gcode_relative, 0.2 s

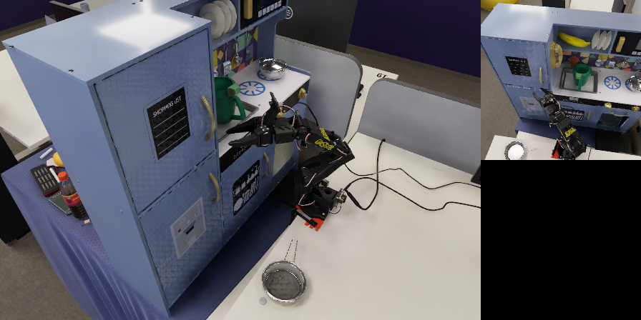R 160 -152 278, 69 -72 -5, -73 -69 0, 32. Camera 629 206 751, -60 -43 -68, -58 81 0

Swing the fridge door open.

G91 G1 X-6.3 Y-24.3 Z10.0 A-1.7 B-1.6 C-5.9 S33.5
